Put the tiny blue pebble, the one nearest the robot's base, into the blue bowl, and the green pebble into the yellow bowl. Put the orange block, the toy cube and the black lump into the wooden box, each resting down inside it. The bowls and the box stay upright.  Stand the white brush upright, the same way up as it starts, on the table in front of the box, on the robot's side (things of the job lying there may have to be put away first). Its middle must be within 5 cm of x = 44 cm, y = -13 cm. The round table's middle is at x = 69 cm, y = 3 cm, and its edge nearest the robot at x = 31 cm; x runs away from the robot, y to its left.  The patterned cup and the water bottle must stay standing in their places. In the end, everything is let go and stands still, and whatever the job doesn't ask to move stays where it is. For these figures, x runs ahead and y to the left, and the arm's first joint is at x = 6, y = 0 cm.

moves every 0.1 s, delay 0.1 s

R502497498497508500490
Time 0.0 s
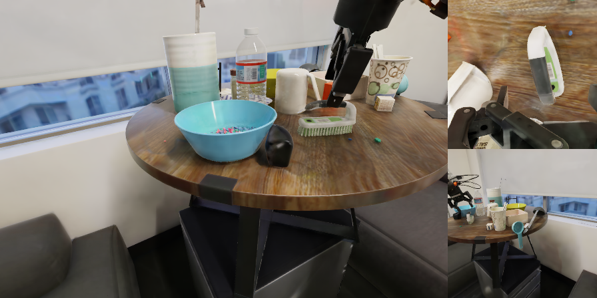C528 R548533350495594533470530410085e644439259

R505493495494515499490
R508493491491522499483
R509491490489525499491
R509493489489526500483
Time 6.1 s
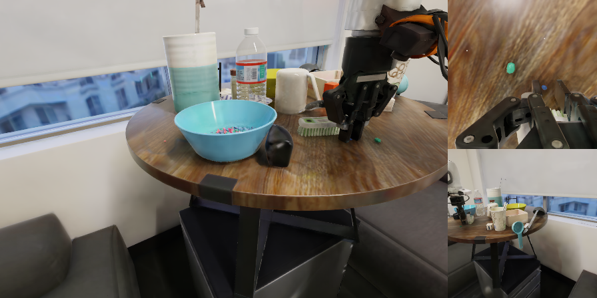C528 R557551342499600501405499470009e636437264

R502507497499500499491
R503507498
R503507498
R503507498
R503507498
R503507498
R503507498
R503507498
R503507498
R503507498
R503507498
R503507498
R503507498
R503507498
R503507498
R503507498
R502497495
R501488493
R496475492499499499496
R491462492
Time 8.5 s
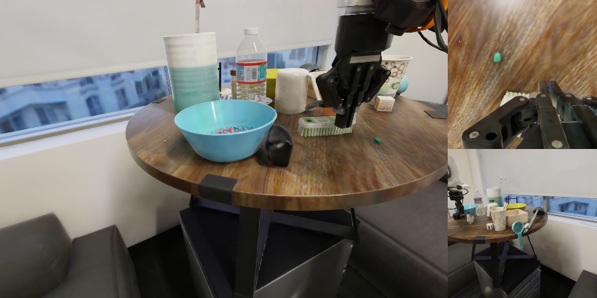C528 R551542341499600501405499468005e636438263

R458465494498497499496
R455470495497497498496
R453475497497497498496
R452478498497496498496
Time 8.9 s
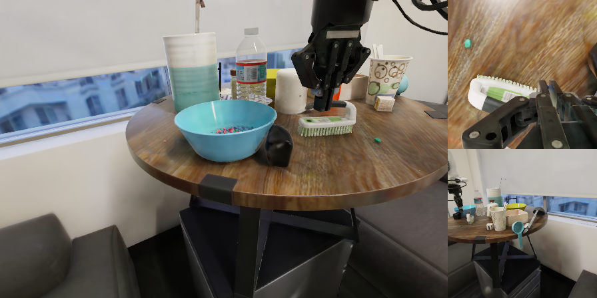C528 R539534339498600502406499465005e633437266

R452481499498496498496
R453483500498497497496
R453486501499497496496
R453489502499497496496
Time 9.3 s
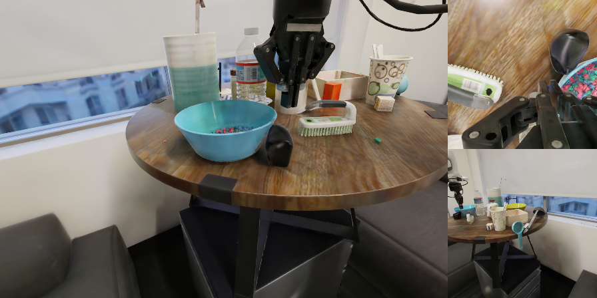C528 R525532338496600500407497462005e625436274

R454495503500497496496
R455499503500497496496
R459506504500497497496
R464509504500497497496
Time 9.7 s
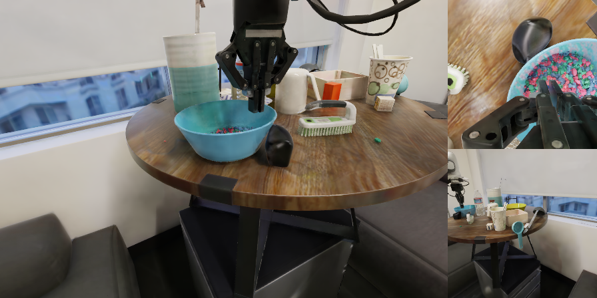C528 R511533337497600500408497460005e617437282

R472508506501497498496
R478508507502498498496
R483507507502498499496
R487505507503498499496
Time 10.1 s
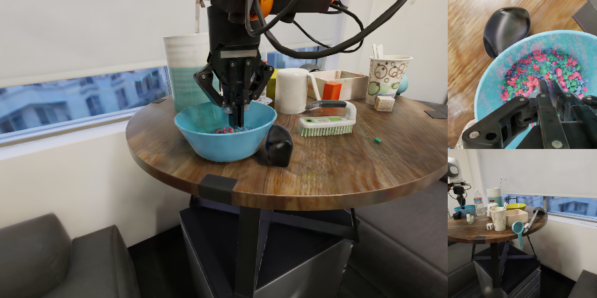C528 R504540337499600497409498458005e610439290

R489502506503498499496
R492498506503499499496
R493497506503499499496
R494497506503499499496
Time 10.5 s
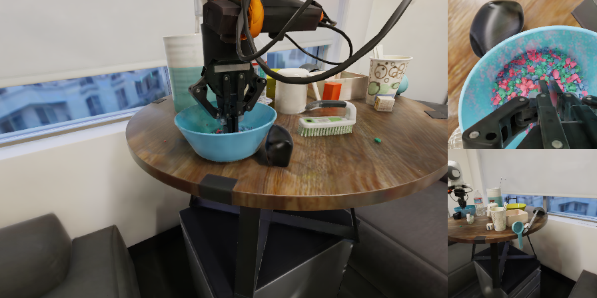C528 R502544337499600497410498457005e608440292

R495498506504499499496
R495499506504499499496
R496498506503499499496
R497495506503499500496
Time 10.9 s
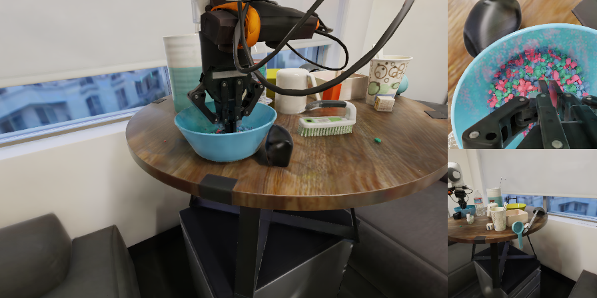C528 R501546337499600497410498457005e607441293

R498493506503499500496
R498491506503499499496
R499491506503499499496
R499491506503499499496
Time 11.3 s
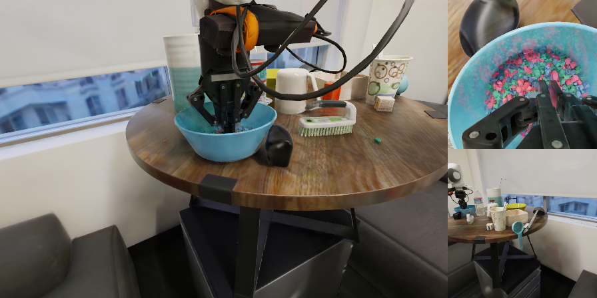C528 R501546337499600497410498456005e606441294

R499492505503499499496
R500493504
R502495502
R503497501
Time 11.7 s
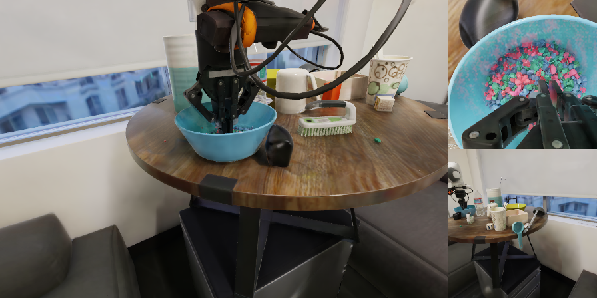C528 R500545338499600500411499455005e606441294

R504498500
R504499500
R503499499
R502499499
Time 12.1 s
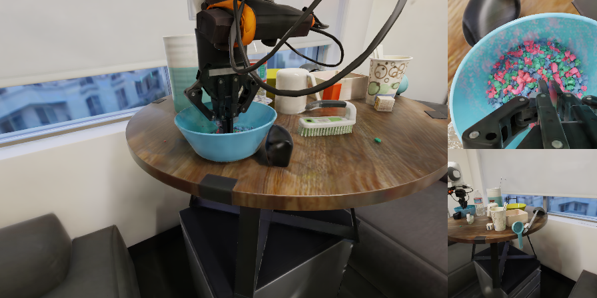C528 R500544338500600500410500456005e606441294

hold
hold
hold
R501499500500500500515
R501499500500500500515
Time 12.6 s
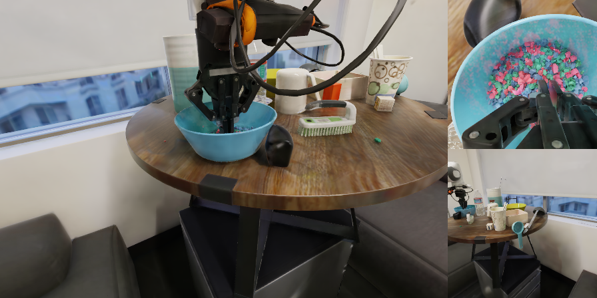C528 R500544338500600500410500456005e606441293

R501500500500500500514
R500500500500500500505
hold
hold
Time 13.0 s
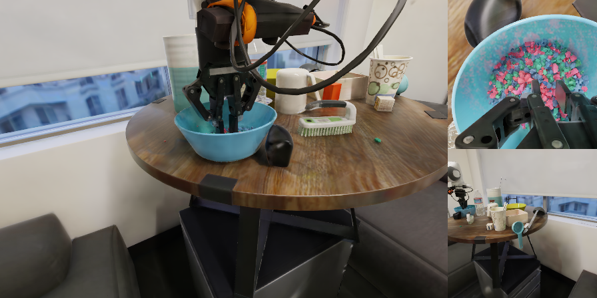C528 R500544338500600500410500456020e606441293

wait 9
R501492500501498501506
R501483499501496501506
R506472497503492502515
R510464495504488503511
R518463490505486503519
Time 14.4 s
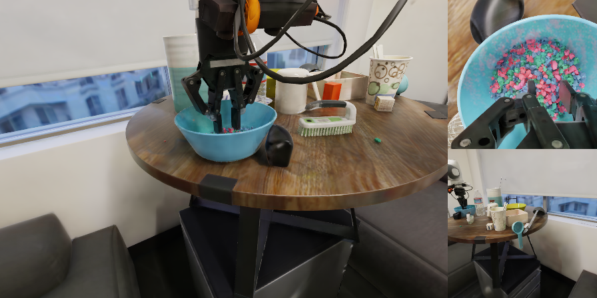C528 R501540338499600502412500453033e608440291

R525466485504485503510
R533475479504485504520
R538482477503485504511
R541491477504485505521
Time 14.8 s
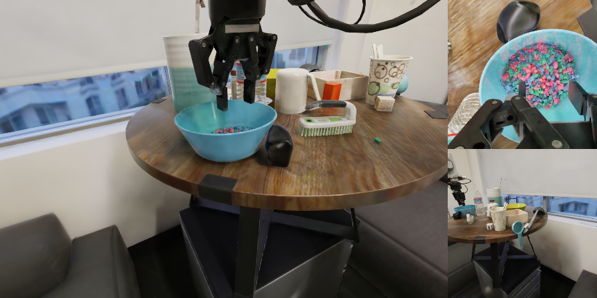C528 R506530336497600507419501441053e616438283

R538498479504486505512
R530502484503489506511
R523507487503491506510
R517510491502492506508
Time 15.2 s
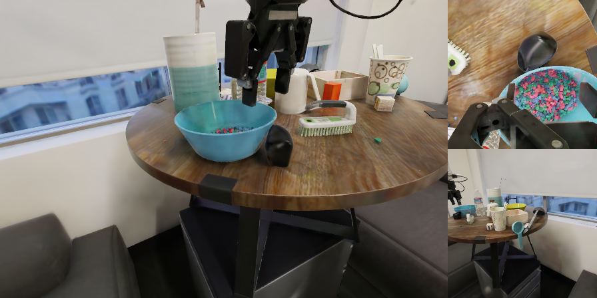C528 R517528330495599509426502432069e626436272

R513511493502492506508
R510510494501493506500
R506508496501495505500
R503507497501495505505
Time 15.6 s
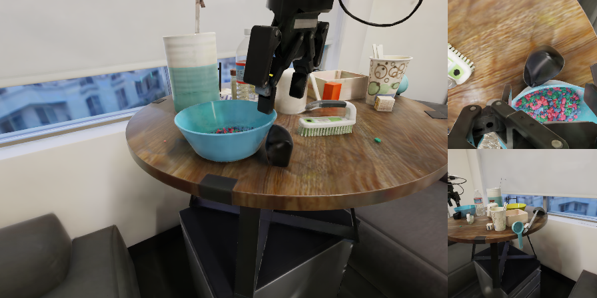C528 R521530328492599511430502428077e631437268

R501508498501495505505
R500510498501495505500
R500511498501495505500
R499508498500495505500
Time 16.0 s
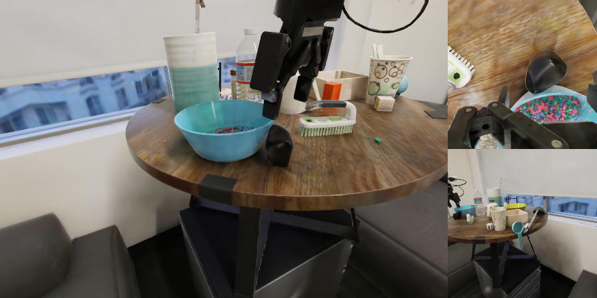C528 R523533327491599512432502426083e632437267

R499505499500496504500
R498502499500497504500
R497501500500498504500
R497501500500498504500
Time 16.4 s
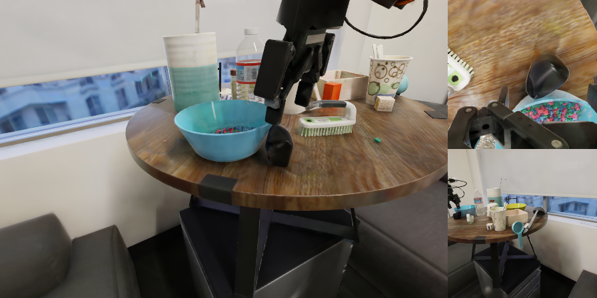C528 R523534327490599512434502425083e633437266

R497501500500498504500
R498501500500498503500
hold
hold
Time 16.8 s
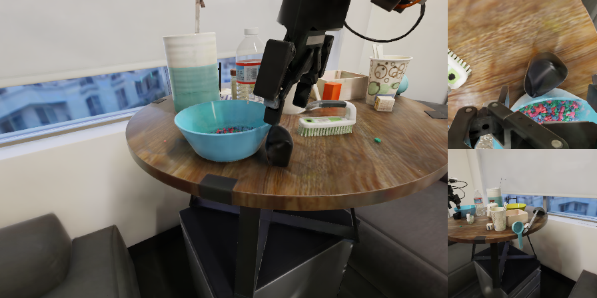C528 R522534327487599511435500424083e633437266

hold
hold
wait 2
R500502500502494503500
R501505500504487507500
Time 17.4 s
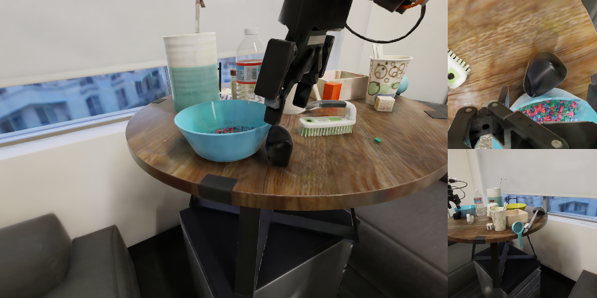C528 R522534327486598512436500423083e634437266

R503507500506482509500
R505508500507479510500
R505509500506481509500
R504510499506483508500
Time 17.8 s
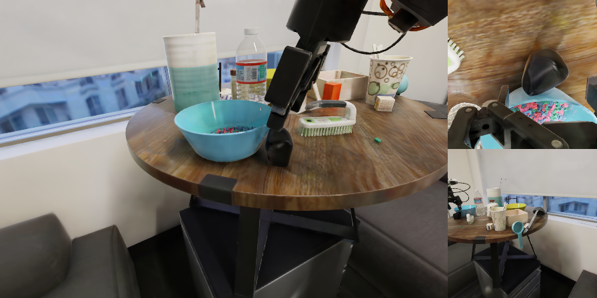C528 R522536328475596513450499413083e637437265

R500514500504489505500
R497516501502494502500
R495516502
R492515502
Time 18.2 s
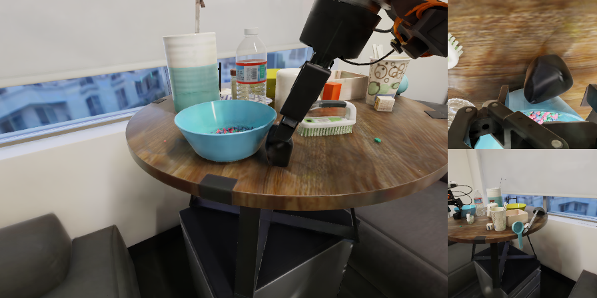C528 R523540328468594514460500408083e640437266

R491514502
R490514502
R490513502
R490513502
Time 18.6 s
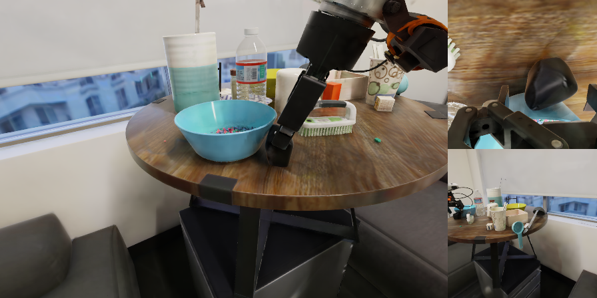C528 R522543328468594514461500408083e638437267

R491511502
R492510501
R493508501
R493506500
